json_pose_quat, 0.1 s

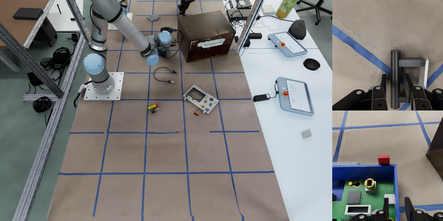R 445 -9 54, 4 64 -77, 100 -7 0, 26. L 601 483 17, -7 -6 -100, -76 -64 10, 28. Camera 436 -1136 1006, 0 49 -87, 100 -1 0
{"right": {"position": [0.445, -0.009, 0.054], "rotation": [0.234, -0.686, -0.642, -0.249], "gripper": 0.026}, "left": {"position": [0.601, 0.483, 0.017], "rotation": [0.043, 0.906, -0.420, -0.020], "gripper": 0.028}}

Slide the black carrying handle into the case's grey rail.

{"right": {"position": [0.445, -0.010, 0.054], "rotation": [0.234, -0.686, -0.642, -0.250], "gripper": 0.023}, "left": {"rotation": [0.044, 0.906, -0.420, -0.021], "gripper": 0.025}}
